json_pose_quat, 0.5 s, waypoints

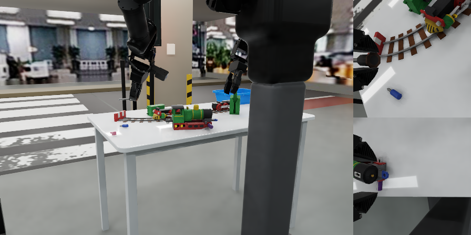R 288 -22 165, -13 41 -90, -98 10 18, 49. L 465 412 149, 52 -1 -85, -60 71 -37, 24. Camera -729 828 344, 86 -46 -23, -47 -88 0
{"right": {"position": [0.288, -0.022, 0.165], "rotation": [0.089, -0.642, 0.735, 0.200], "gripper": 0.049}, "left": {"position": [0.465, 0.412, 0.149], "rotation": [0.248, -0.367, 0.890, -0.107], "gripper": 0.024}}

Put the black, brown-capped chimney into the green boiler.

{"right": {"position": [0.287, -0.022, 0.164], "rotation": [0.088, -0.643, 0.734, 0.200], "gripper": 0.050}, "left": {"position": [0.427, 0.324, 0.214], "rotation": [0.227, -0.586, 0.738, -0.247], "gripper": 0.000}}
